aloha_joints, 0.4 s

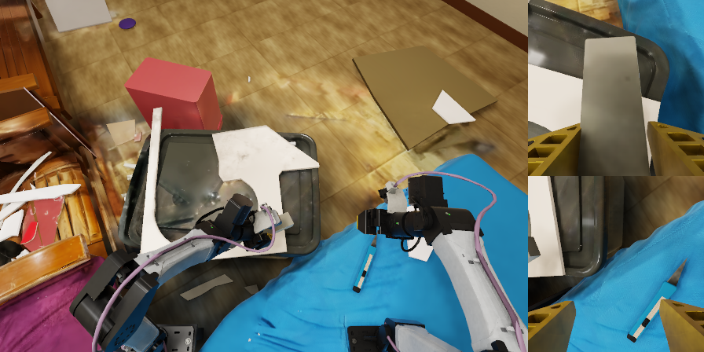R joints -5 77 61 -58 -18 1, 278 -281 166, 29 29 -91, -1 -95 -31, 66. L joints -38 101 52 -2 21 22, 296 7 69, 24 -64 -73, -93 -38 3, 47. Camera 49 7 878, 47 1 -88, 0 -100 -1
[-0.655, 1.768, 0.904, -0.032, 0.373, 0.389, 0.49, -0.086, 1.336, 1.059, -1.010, -0.319, 0.017, 0.70]

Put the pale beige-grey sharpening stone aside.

[-1.102, 1.526, 0.632, 0.100, -0.029, -0.017, 0.21, -0.086, 1.336, 1.059, -1.010, -0.319, 0.017, 0.70]
